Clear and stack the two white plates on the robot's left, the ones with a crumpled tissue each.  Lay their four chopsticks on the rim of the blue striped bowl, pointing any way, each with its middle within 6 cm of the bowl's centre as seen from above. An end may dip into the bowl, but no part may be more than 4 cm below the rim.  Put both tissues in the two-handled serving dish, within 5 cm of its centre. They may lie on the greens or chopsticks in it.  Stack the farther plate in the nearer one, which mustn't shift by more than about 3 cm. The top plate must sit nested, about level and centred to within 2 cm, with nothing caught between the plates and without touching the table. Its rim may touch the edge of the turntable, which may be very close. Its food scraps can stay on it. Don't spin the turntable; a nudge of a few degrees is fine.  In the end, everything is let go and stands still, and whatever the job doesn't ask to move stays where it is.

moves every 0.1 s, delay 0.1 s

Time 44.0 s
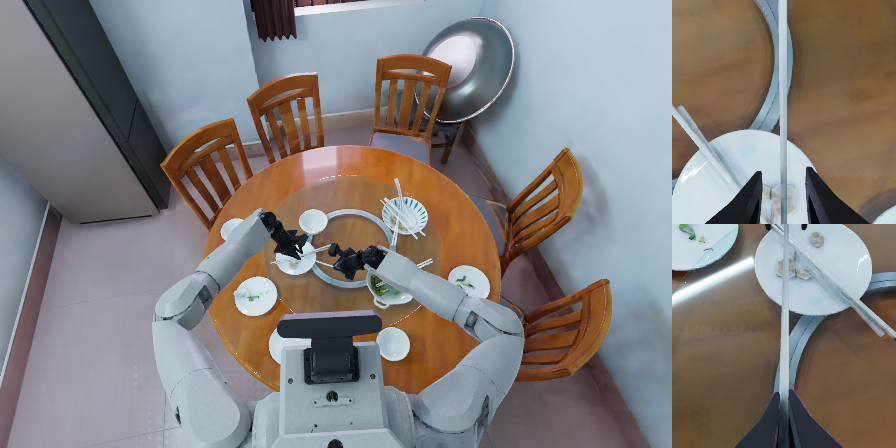C556 R503831423438575523536501593005e617773338 L472831435553582479463500407026e397762351

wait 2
L500491501
L501482501
L497486486500500500540
L490491474501500500540
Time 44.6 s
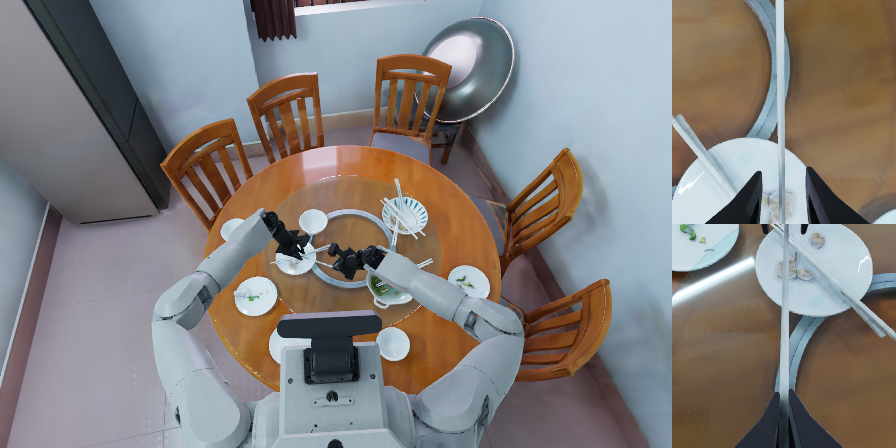C556 R503831422438575523536501593005e617773338 L474827432553582478462500408041e394761350

L487498478500499500540
R506498504 L486506475500499501529
R513497508500502501495 L487510470500499501517
R519496512501503500495 L492509461500502501506
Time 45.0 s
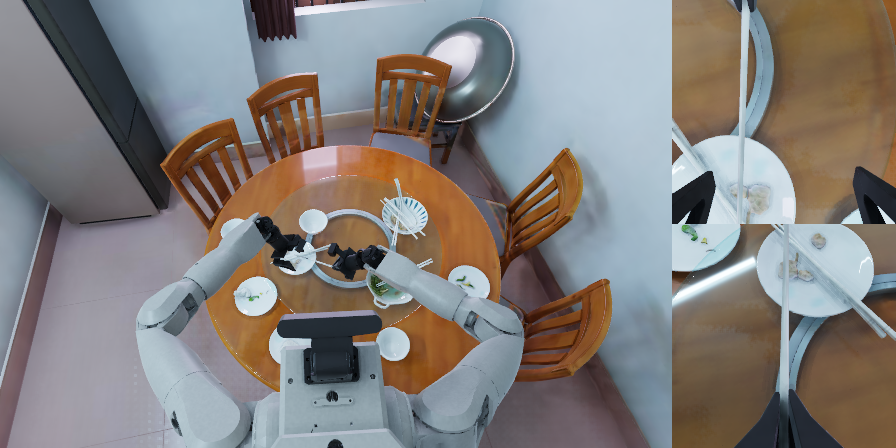C556 R503830423437574523536502593005e617773338 L471826423553582480462502407088e385761343

R528496517501504500495 L488511462500501502500
R535496520500505500495 L486510464501501504500e476504475
R537494522500505500495 L486509465501501504500e478504475
R537494522501505499495 L489510463501501504500
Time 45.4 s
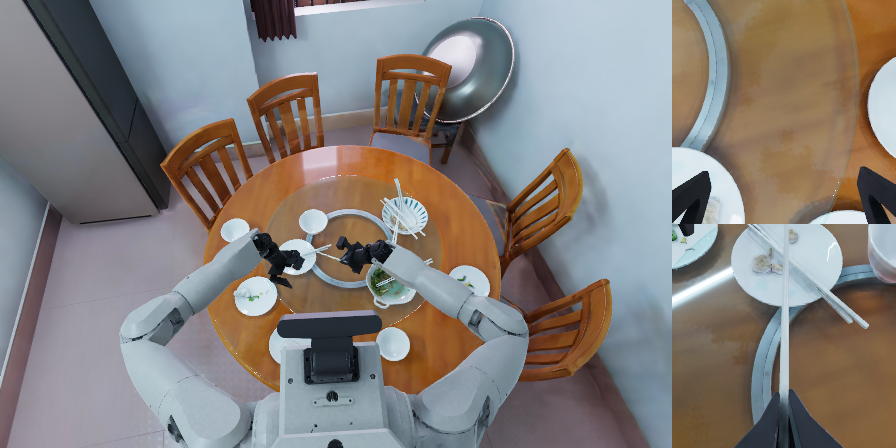C556 R513828431438574527541502591005e620771337 L467829408549585480460501408088e377761334

R535495521501505500495 L489509464502502504500
R535496521500505500495 L487508465503502505500
R525498513500504500495 L490505478502501503500
R525498514500504500495 L491505478501501503500
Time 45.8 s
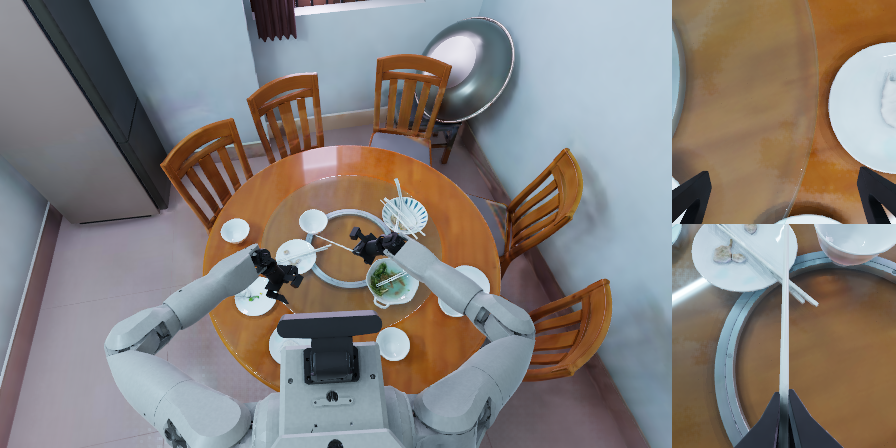C556 R525826439441574531547501588005e622768337 L464832395544588480457501410088e370760327

R528498516500504500495 L491507473502501505500
R534498521500505500495 L491507466503502505500
R526497516501504500495 L492506475501502503500
R527498515500504500495 L491507477501501504500
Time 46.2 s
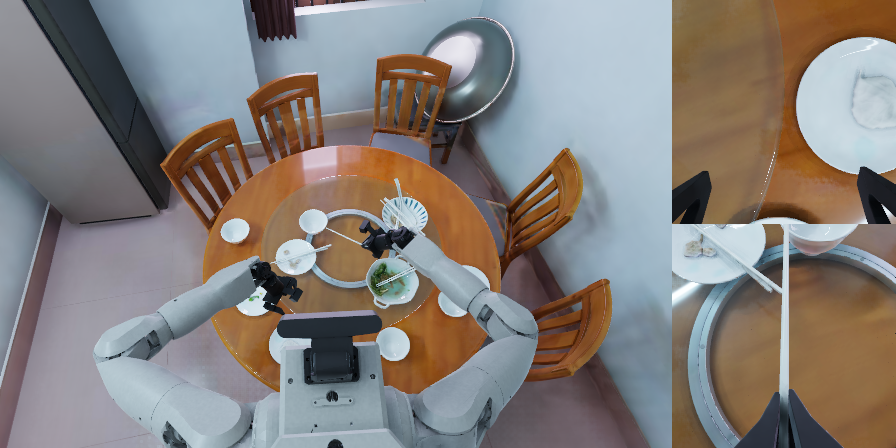C556 R534825446442574534552501586005e624766337 L463834384538590481454501411088e365759321

R529499516500504500495 L490507473503501505500
R535499521500505500495 L490506465503503505500e487499478
R525499515501504500495 L492506475501502503500e491502484
R525498515501504500495e500502499 L492509474500501504500
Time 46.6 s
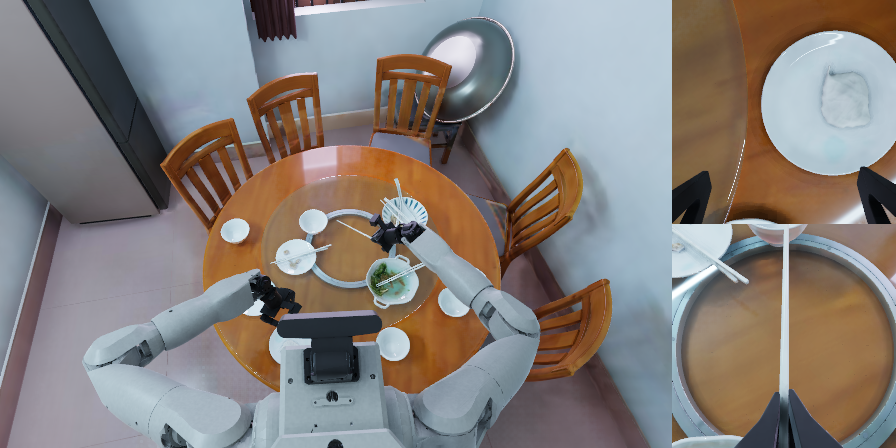C556 R544825453444574537556501583005e624765338 L460837374532593484452502413088e362758316

R528499516500504500495 L490508471502501505500
R534502520500505500495 L489505467503502505500
R523504511 L492504477501501503500
R521502512500503500495 L492506476501501503500
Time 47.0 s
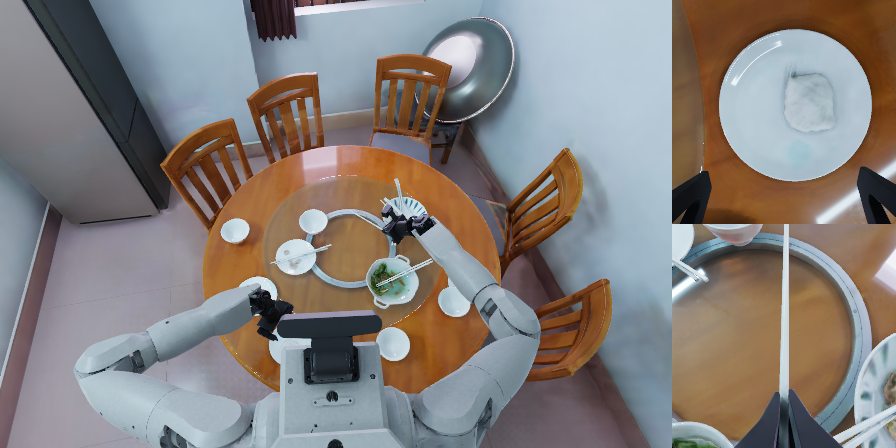C556 R555824460446573541561501579005e624764339 L457839363526595485450500414088e358757310

R524500516500503500495 L492507473503502504500
R532500521500505500495 L490507467503502505500
R523498515501503500495 L493506475500501504500
R521498514501503500495 L495507486500501502500
